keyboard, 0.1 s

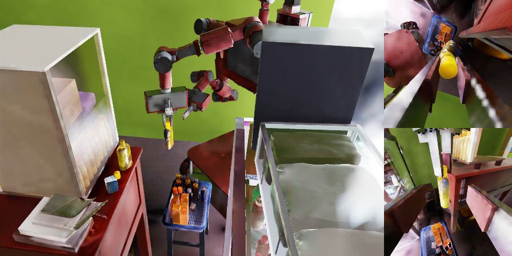R -58 673 1090, -49 22 -84, -86 1 50, 55. L -98 666 1007, 0 100 0, -96 0 -29, 19. Camera 1481, 0 56 83, 100 0 0

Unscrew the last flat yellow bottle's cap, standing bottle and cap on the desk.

R> x1 L> a1 r9 w5 e2 j1 x19
